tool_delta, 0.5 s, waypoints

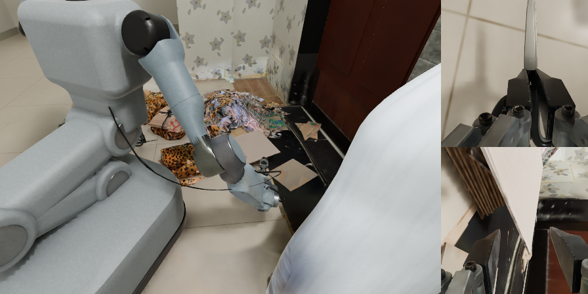R 211 765 878, 18 22 96, 5 -98 22, 43. L -420 789 1081, 31 95 0, 35 -11 -93, 7. Camera 869, 0 61 79, 100 0 0

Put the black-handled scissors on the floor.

R500500500500500500499 L480489532500499500493
